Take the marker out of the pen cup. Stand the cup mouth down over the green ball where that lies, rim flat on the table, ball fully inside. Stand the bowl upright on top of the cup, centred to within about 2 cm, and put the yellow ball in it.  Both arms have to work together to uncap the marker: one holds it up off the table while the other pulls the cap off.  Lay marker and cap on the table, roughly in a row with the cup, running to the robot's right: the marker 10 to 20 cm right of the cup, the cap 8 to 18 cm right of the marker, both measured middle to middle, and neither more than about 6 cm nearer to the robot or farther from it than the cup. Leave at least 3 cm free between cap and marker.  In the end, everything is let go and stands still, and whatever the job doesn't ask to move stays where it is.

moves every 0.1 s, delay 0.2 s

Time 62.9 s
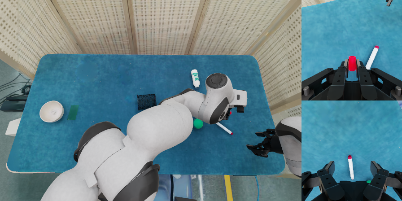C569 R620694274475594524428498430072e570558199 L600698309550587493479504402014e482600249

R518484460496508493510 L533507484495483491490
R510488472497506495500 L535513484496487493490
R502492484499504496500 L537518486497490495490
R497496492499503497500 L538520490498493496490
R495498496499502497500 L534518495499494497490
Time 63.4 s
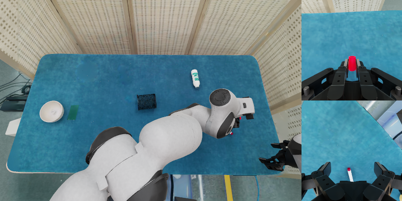C569 R628689261481596520424498436085e569556190 L612701302559581500498501400014e488604246

R495499497499502497500 L526520500500496498490
R496499497499501497500 L519520504500497498490
R496499498 L514519506
R496498500 L510517508
R497499501 L509514507
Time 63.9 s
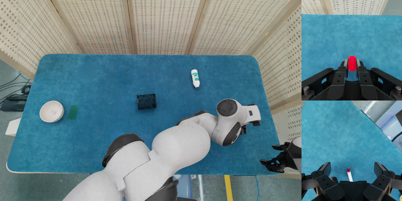C569 R628689259482596519423499437085e568555188 L622708297560580501502499400014e494613244

R498499502 L508509506
L507507505
L506507505
R502501500 L504508505
R502501500 L503509505
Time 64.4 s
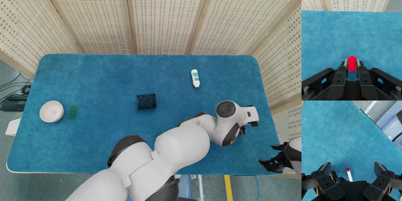C569 R627688259484597520422500437085e568555186 L623713298561579501503499400014e496619244

R502501500 L503506505
R502501500 L503503505
R502501500 L503500505
R502501500 L503499504
R502501500 L503499504
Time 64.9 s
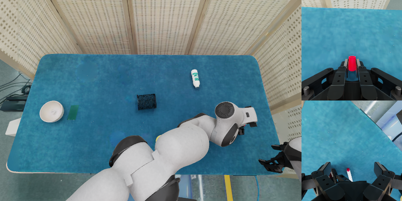C569 R627688259484597520422500437085e568555186 L623716298561579501503499400014e496621244

R502501500 L502499503
R502501500 L502500502
R502501500
hold
hold
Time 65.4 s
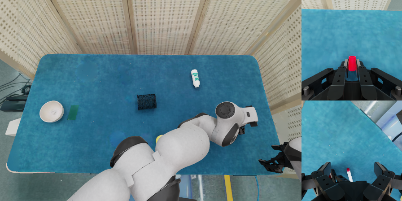C569 R627688259484597520422500437085e568555186 L624716299561579502503500400014e497622243

hold
hold
hold
hold
hold
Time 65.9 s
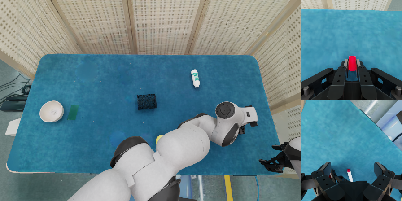C569 R628688259484597520422500437085e568555186 L624716299561579502504500400014e497623243

L499500500500500500522
L499500500500500500522
L499500500500500500522
L499500500500500500514
L499500500500500500506
hold
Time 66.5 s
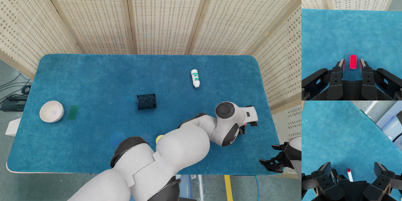C569 R628688259484597520422500437085e568555186 L624716299561579502504500400033e497622243

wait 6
L499486499
L499472499
L493459499500500501500
L486449498499499502500
L479449497498498504500
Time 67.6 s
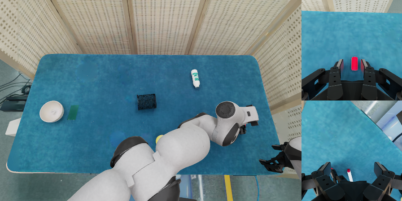C569 R628688259484597520423500437085e568555186 L625713300562578503504500400036e496621243

L463462496497497505500
L450476495496495507500
L439487494496494508500
L445493494496494507500
L444494492497494507500
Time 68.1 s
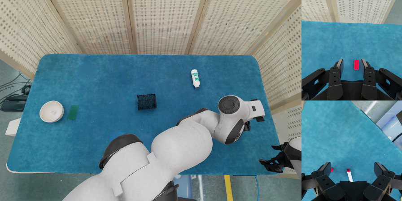C569 R627688259484597520423500437085e568555186 L620699301561579505507501400036e493607242

L443494491497494507500
L440494492497493507500
L450493492497494505500
R492501505501499501500 L449492492498494505500
R485501510501497502500 L447492492498494505500
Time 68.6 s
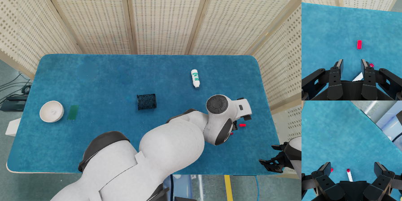C569 R627688259484597520423500437085e568555186 L605699302556582507513500401036e486596242

R478502514502495503500 L443492492497493506500
R481502513502496503500 L452493492497495505500
R475503517502495504500 L450492492497494505500
R469505520502493505500 L449492492498494505500
R462506525502491505500 L444493492498493505500
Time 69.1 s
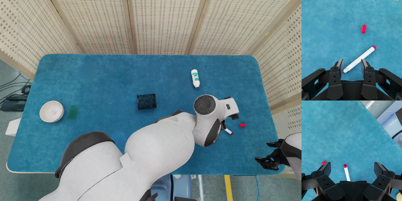C569 R622688262480596520426499433085e567555187 L588698302551585509520499402036e479586240

R470506521502493504500 L453493492498494504500
R470507522502493504500 L451493492498494505500
R469508522502493505500 L449493492498494505500
R465508525502491506500 L445493493497493505500
R473508521501493504500 L454493492498494504500
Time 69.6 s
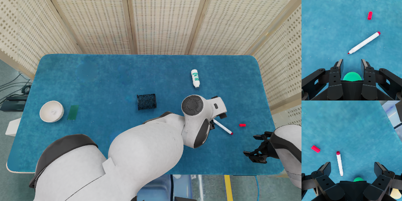C569 R610689270473594520433497426085e566555189 L573697303547588512526499403036e473579237

R472508523501493504500 L452493492498494504500
R471509525501493504500 L451493492498494504500
R466509528502491505500 L446493492497493505500
R474508523501493504500 L455494492498494504500
R472509524501493504500 L453493492497494504500
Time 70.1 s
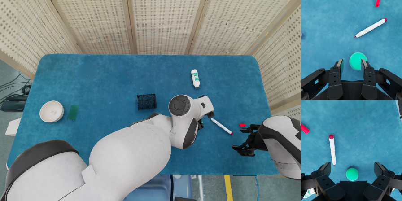C569 R598690277465592519441495419085e566556193 L558696303542590514532499405036e468573234

R471509524501493505500 L451493491497494504500
R466509527502491506500 L446494491497493505500
R473509523501493504500 L455495490497494504500
R472510524501493504500 L454494490497494504500
R470510525501493505500 L452494489496494504500
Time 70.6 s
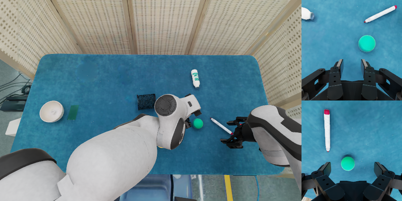C569 R587691284458589518450493414085e565557199 L545695304538591516538500408036e463568231

R465510528502491506500 L447494490496493505500
R473510524501493504500 L456495489496494504500
R472511525501493504500 L454495489496495505500
R470511526502493505500 L452495488496495505500
R465510528502492506500 L447495489496494506500
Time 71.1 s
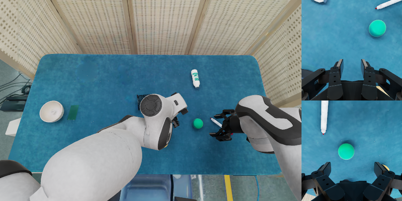C569 R574692292451586514460493409085e563559205 L529694305533593518545501411036e457564227

R473510523501494505500 L456495489496495505500
R472511525501493505500 L454495488496495505505
R470511526502492505500 L452495488496495505505
R465511529502491506500 L447496488496494505500
R472510524502494505500 L456496488496495505500
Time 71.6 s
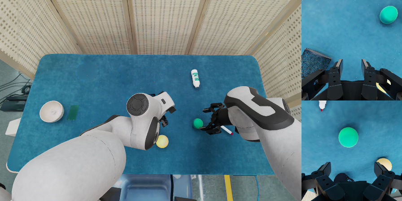C569 R562693300445583511471493405085e562561213 L514693306527594518551502414039e452561223

R470511526501493505500 L455496487496495505500
R469511527502493505500 L453496487496495505500
R464511530502492506500 L448496487496494505500
R471510525501494505500 L457497488496495504500
R470511525501493505500 L455496487496495504500
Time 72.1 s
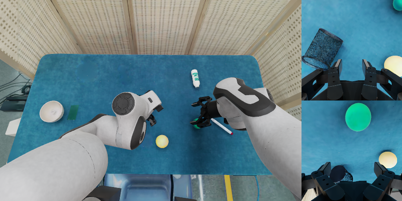C569 R550695308439579506482494402085e561565220 L499692306522596519556503418041e446559219

R468511527502493506500 L454496487496495505500
R464511530502492506500 L449497487496494506500
R471511525502494505500 L458497487496495505500
R470512526501493505500 L456497487496494504500
R468511527502493506500 L455497487496494504500
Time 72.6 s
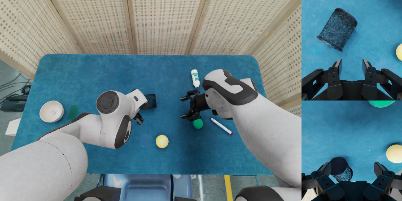C569 R538696316434575501493495400085e559570227 L483691307516597519561505421041e441557216

R464511531502492507500 L450497487496493505500
R471510526501494506500 L458498487496495505500
R469511527501493506500 L457497487496495505500
R467511528502493506500 L456497487496494505500
R463511531502492507500 L451497487496493505500
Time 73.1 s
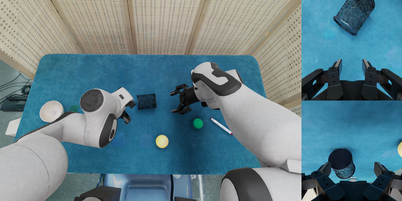C569 R526697323430571496503497400085e558576235 L468690307511598518566506425041e436556213

R470510526501494505500 L459498487496494504500
R481510519501496504500 L458498487496494505500
R492509513 L456498487496494505500
R499506508 L452498487496494506500
R501504506 L460499487497495504500
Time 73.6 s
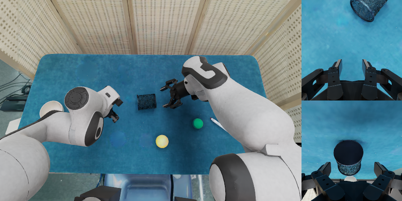C569 R515699330427568491512500401085e556582241 L454689308506598518571508430041e433555210

R501503504 L459498487497494504500
R501503503 L457498486496494505500
R501504503 L452498486496494506500
R501503502 L461498487496495505500
R500502502 L459498488496494505500
